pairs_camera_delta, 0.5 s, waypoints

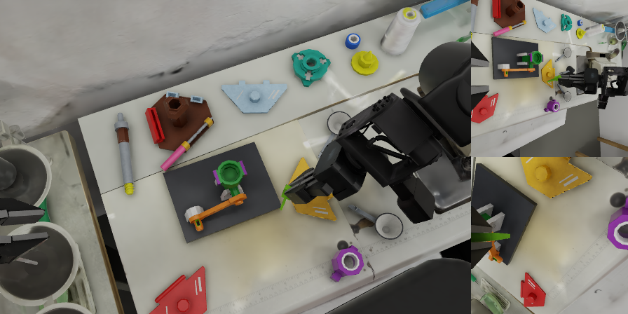R 101 55 684, -55 42 72, -42 61 -67, 10. L -228 79 466, 68 4 74, 31 89 -33, 21. Camera 799, 0 -35 -94

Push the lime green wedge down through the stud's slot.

R: position x=-93 y=+25 z=+1 rotation rx=+17.5 ry=-13.2 rz=-28.2 grip=-10 | L: position x=+0 y=+0 z=+0 grip=+1
